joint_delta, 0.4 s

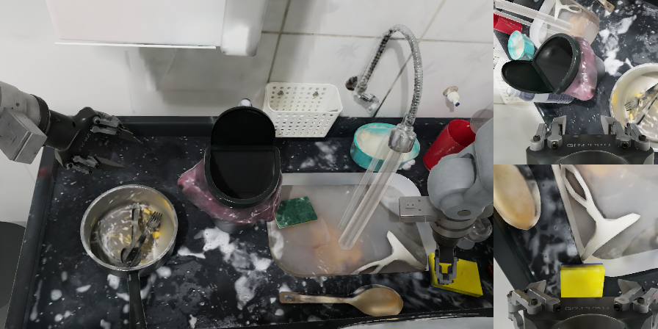R joints -126 -78 32 117 92 -30 -3, 288 -361 60, -9 -36 -93, 97 -26 0, 99. L joints 112 0 -70 -107 -10 -32 54, 431 270 260, 25 -60 -76, -58 54 -62, 50. Camera 22 191 853, 54 -17 -83, -9 -99 14

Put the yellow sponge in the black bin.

R487488491492506509504499 L500500500500500500500501
